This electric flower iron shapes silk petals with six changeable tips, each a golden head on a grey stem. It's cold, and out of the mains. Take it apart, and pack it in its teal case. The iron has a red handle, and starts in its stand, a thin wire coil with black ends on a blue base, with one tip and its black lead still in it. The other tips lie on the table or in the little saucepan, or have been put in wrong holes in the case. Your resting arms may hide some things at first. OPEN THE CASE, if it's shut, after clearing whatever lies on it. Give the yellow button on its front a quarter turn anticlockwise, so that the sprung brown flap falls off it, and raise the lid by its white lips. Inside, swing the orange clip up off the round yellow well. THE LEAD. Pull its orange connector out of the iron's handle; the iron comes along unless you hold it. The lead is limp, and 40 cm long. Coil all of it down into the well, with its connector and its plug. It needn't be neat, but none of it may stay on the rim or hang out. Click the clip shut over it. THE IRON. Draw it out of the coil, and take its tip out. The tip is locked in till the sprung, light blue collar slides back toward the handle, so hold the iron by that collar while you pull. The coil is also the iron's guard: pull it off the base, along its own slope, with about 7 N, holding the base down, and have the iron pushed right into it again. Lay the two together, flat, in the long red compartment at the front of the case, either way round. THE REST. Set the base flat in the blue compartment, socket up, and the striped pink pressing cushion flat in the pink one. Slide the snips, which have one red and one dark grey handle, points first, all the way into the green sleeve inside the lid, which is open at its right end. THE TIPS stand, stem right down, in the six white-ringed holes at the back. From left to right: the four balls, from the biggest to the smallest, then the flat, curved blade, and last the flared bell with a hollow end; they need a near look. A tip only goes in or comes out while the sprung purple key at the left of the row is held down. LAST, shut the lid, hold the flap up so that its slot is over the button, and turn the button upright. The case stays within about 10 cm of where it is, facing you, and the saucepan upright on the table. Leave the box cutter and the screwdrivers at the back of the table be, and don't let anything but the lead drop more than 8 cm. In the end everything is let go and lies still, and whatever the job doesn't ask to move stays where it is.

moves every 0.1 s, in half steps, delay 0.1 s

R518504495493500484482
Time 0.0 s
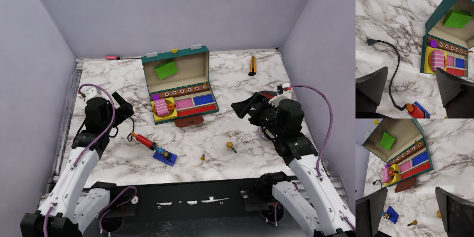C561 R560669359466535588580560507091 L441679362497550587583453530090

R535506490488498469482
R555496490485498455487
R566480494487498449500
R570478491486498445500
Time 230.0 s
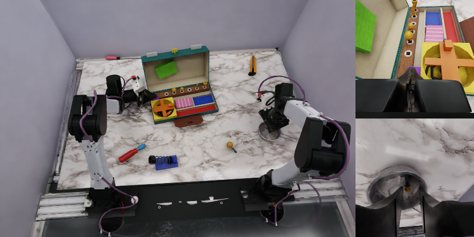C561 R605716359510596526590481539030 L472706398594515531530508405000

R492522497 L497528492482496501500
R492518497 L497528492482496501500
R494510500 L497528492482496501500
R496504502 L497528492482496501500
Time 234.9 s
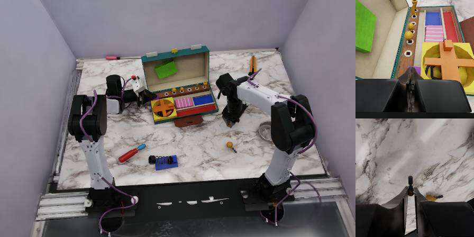C561 R557713363522597506577486437011 L472706398594515531530508405000

R494514504496500494490 L497528492482496501500
R496516506 L497528492482496501500
R499516508 L497528492482496501500
R499510510 L497528492482496501500
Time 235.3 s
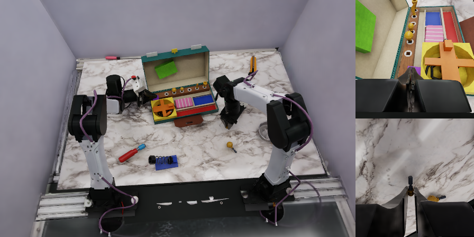C561 R556715362524597503576484437011 L472706398594515531530508405000

R501512508 L497528492482496501500
R502516506 L497528492482496501500
R502516504 L497528492482496501500
R504522500 L497528492482496501500
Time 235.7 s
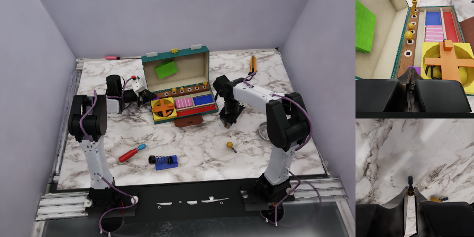C561 R556716363523597505576485437011 L472706398594515531530508405000

R506524498 L497528492482496501500
R506522496498500494490 L497528492482496501500
R506518496498500494490 L497528492482496501500
R506512496498500494490 L497528492482496501500
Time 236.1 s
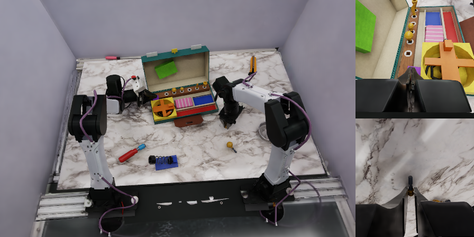C561 R556718364523597505576486437011 L472706398594515531530508405000

R506510498498500494490 L497528492482496501500
R506510498496500494490 L497528492482496501500
R506510496496500494490 L497528492482496501500
R506508496496498494490 L497528492482496501500
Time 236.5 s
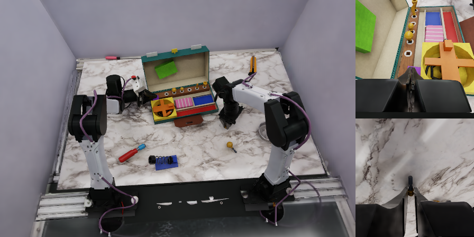C561 R556719364523597505576485437011 L472706398594515531530508405000

R506502498 L497528492482496501500
R504498500 L497528492482496501500
R504496500 L497528492482496501500
R504496500 L497528492482496501500
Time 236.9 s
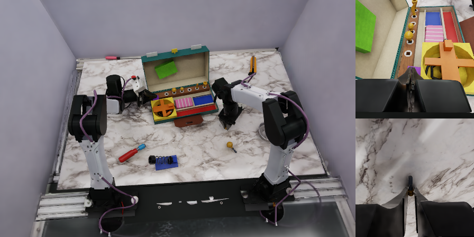C561 R556720363525597504576483437011 L472706398594515531530508405000

L497528492482496501500
L497528492482496501500
L497528492482496501500
R498498504 L497528492482496501500
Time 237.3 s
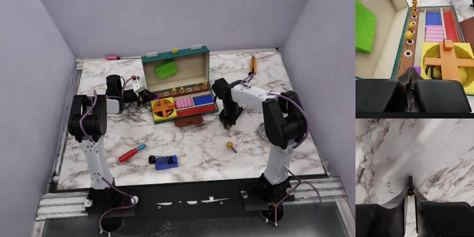C561 R556719363525597503576482437011 L472706398594515531530508405000

R498498504 L497528492482496501500
L497528492482496501500
L497528492482496501500
L497528492482496501500
R500500502500500502517 L497528492482496501500
R500500502500500502517 L497528492482496501500
